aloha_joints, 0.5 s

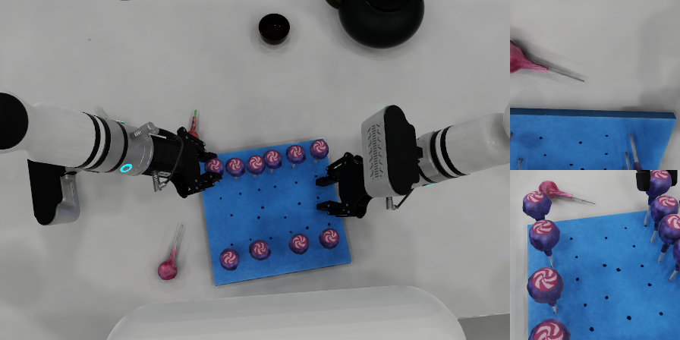R joints 27 95 -125 -64 -90 -53 100, 317 -101 24, 6 58 -81, 100 -10 1, 31. L joints -32 -107 104 72 -65 -70 -117, 351 59 79, 11 -56 -82, 99 15 2, 22. Camera 103 20 774, 33 -3 -94, -8 -100 0
[-0.562, -1.867, 1.823, 1.255, -1.131, -1.214, -2.037, 0.36, 0.476, 1.664, -2.188, -1.113, -1.566, -0.918, 1.739, 0.50]

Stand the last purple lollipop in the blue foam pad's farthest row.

[-0.562, -1.873, 1.825, 1.244, -1.130, -1.205, -2.028, 0.19, 0.477, 1.664, -2.192, -1.107, -1.570, -0.921, 1.739, 0.49]
